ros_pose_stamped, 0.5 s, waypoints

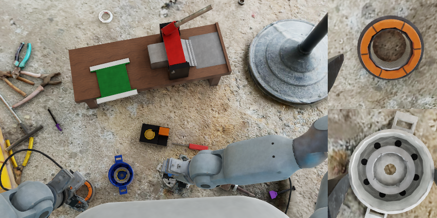R 217 -37 19, 6 26 -96, 97 -25 -1, 86. L 177 291 69, 13 -13 -98, -70 -71 0, 101. Camera 104 7 1197, 29 -2 -96, -5 -100 0
right_pose: {position: {x: 0.2171, y: -0.0366, z: 0.0188}, orientation: {x: -0.785, y: -0.605, z: -0.102, w: 0.087}}
right_gripper: {position: 0.0865}
left_pose: {position: {x: 0.1768, y: 0.2907, z: 0.0694}, orientation: {x: 0.921, y: -0.378, z: 0.083, w: 0.036}}
left_gripper: {position: 0.1007}

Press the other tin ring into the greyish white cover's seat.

right_pose: {position: {x: 0.2205, y: -0.0378, z: 0.0199}, orientation: {x: -0.786, y: -0.605, z: -0.102, w: 0.080}}
right_gripper: {position: 0.1014}
left_pose: {position: {x: 0.1768, y: 0.2907, z: 0.0694}, orientation: {x: 0.922, y: -0.378, z: 0.083, w: 0.036}}
left_gripper: {position: 0.1010}
